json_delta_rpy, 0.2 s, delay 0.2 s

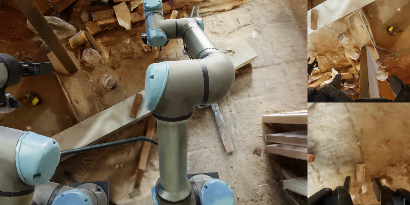R 717 -97 70, -1 -8 -100, 20 98 -8, 43. L 381 293 512, 50 0 -87, -1 100 0, 87. Camera 75 -1 1067, 32 -6 -95, -7 -100 4

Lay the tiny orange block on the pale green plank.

{"right": {"position": {"x": 0.3, "y": -1.9, "z": -25.9}}}
